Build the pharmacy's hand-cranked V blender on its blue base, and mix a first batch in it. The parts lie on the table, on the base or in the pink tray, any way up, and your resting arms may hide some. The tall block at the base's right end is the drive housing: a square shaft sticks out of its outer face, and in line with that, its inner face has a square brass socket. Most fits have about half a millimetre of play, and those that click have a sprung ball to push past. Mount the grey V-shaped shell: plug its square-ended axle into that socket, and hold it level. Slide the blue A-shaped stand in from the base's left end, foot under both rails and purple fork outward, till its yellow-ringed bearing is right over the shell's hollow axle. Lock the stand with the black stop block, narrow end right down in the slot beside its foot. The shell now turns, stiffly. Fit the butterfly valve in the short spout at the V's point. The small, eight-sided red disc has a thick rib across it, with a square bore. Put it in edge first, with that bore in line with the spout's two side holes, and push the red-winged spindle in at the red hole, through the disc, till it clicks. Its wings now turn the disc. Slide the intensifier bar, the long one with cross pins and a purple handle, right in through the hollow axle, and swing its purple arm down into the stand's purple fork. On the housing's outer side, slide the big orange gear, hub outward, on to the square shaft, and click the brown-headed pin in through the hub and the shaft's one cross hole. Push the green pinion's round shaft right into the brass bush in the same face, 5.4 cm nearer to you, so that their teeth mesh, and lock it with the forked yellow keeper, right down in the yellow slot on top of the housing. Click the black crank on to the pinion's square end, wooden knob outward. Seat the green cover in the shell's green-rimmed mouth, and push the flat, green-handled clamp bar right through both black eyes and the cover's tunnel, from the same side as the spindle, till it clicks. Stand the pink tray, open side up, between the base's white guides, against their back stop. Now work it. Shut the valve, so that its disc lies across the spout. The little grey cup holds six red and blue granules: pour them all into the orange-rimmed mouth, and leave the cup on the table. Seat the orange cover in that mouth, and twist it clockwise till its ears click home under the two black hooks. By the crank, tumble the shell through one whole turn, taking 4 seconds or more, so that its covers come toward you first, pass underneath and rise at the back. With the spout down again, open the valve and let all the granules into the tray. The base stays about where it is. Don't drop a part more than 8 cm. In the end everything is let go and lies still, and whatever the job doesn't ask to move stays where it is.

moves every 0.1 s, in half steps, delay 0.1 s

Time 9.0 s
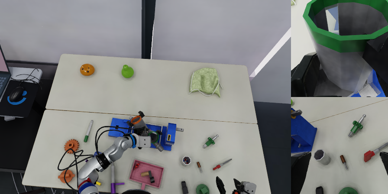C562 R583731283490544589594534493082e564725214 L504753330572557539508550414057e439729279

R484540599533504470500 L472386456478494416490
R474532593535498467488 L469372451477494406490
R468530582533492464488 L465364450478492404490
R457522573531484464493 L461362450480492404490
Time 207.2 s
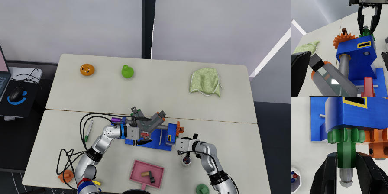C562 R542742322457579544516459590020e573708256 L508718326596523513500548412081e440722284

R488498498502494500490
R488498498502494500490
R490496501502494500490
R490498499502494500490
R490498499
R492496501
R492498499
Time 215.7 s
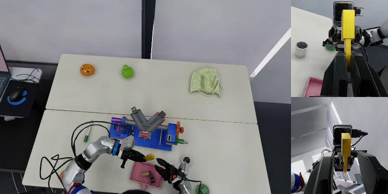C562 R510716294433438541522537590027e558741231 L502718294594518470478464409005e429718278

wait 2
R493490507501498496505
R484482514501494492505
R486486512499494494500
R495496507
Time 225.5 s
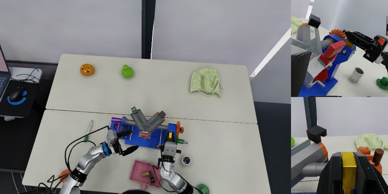C562 R531729329516500599599500484012e553742254 L491724319593496537533465413081e425731264

R498518498
R498518498
R498516498
R498512498
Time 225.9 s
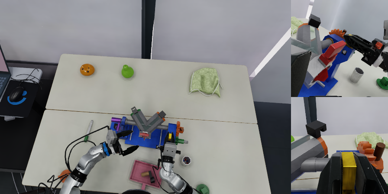C562 R531732329516500599599500484012e553742252 L491724319593496537533465413081e425731264

R498512498496498499490
R498512498
R498514498494498499490
R498516498494500501490
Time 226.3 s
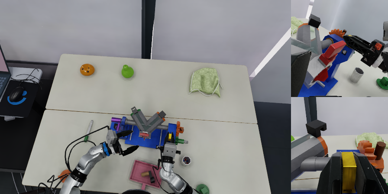C562 R531732329516499599599500484012e553743252 L491724319593496537533465413081e425731264

R498516498494500501490
R498516498494500501490
R498516498494498501490
R498516498494498501490
R498514498494500499490
R498514498494500499490
R498514498494500499490
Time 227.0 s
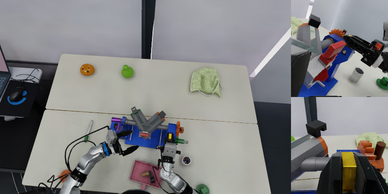C562 R531732329516499599599500484012e553743252 L491724319593496537533465413081e425731264

R498512498
R500506498498500500516
R500500500500500500516
R500472500502500500513
R498442500
R492408501508496501500
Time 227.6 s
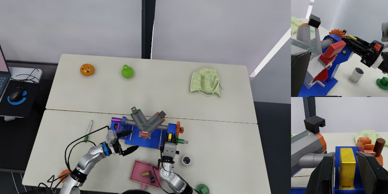C562 R531730329517502599599498483026e553741254 L491724319593496537533465413081e425731264

R486390502510492501500
R455382504514478500500
R430380506519464497500
R403388502523452493500
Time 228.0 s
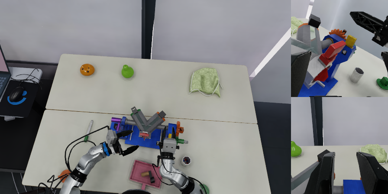C562 R522708331502491600600498498026e552735266 L491724319593496537533465413081e425731264

R391396498524446489500
R379406486527440484500
R372416477529436480500
R367432458532432476500
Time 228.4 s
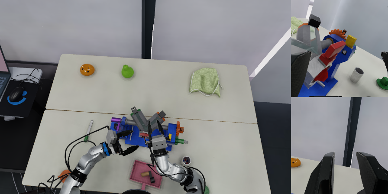C562 R500692328464479591593485534026e550726276 L491724319593496537533465413081e425731264

R368436447534430473500
R373452429537428467505
R376468419538426463505
R388492405538426459500
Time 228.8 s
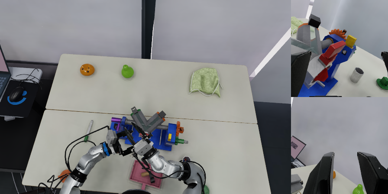C562 R479686318428475565569462562030e549719280 L491724319593496537533465413081e425731264

R398508396541426455500
R421534392542428449500
R435552390542428445500
R460576397541430441500
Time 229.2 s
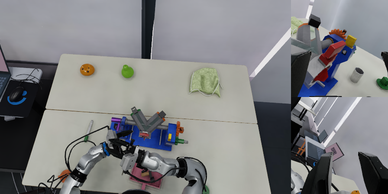C562 R461694297401496516514431571030e549712283 L491724319593496537533465413081e425731264

R478590402541432437500
R506608418542436433500
R525616427542438431500
R550624447541442429500
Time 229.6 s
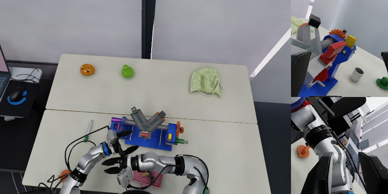C562 R461711283406531484465423553030e549708283 L491724319593496537533465413081e425731264

R565626459541444427500
R583622482539448427500
R596618496539450429500e498492502
R605606515536458430500e502496500
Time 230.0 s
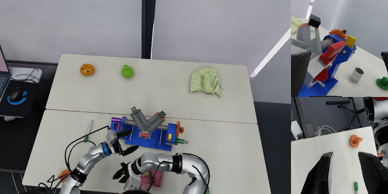C562 R474734276438572469422441519030e549705284 L491724319593496537533465413081e425731264

R607596526536460432500
R604582535533466438500
R599572543532470444500
R589560543527476451500
